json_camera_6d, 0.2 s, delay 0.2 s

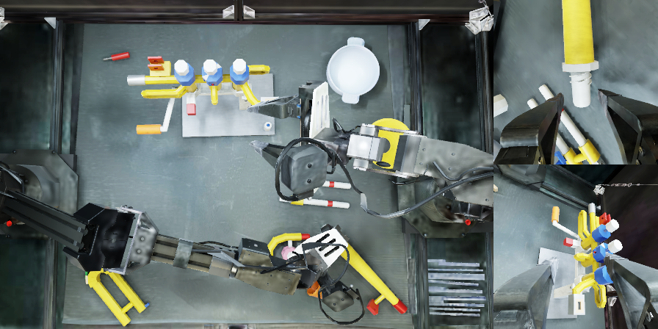R 14 -57 539, -86 -19 47, -6 -89 -46, 48. L 180 164 804, 50 -11 86, -64 62 45, 37. Camera 857, 2 -8 -100
{"right": {"position": [0.014, -0.057, 0.539], "rotation": [-0.507, 0.422, -0.752, -0.057, -0.887, -0.459], "gripper": 0.048}, "left": {"position": [0.180, 0.164, 0.804], "rotation": [0.586, 0.774, -0.240, -0.640, 0.624, 0.449], "gripper": 0.037}}

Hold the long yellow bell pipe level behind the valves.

{"right": {"position": [0.014, -0.057, 0.539], "rotation": [-0.507, 0.421, -0.752, -0.056, -0.887, -0.459], "gripper": 0.049}, "left": {"position": [0.188, 0.161, 0.817], "rotation": [0.587, 0.773, -0.239, -0.638, 0.624, 0.451], "gripper": 0.037}}
